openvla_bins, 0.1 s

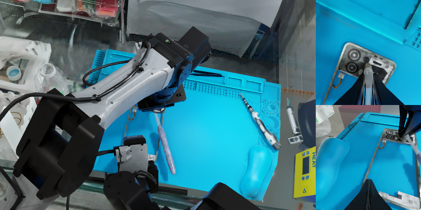R -67 104 881, -21 -58 79, 98 -12 17, 0. L -11 -9 936, -16 26 95, 96 -20 22, 12. Camera 852, 9 -47 -88

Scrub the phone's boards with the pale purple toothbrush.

128 128 128 128 128 128 0 132 129 128 128 128 128 0
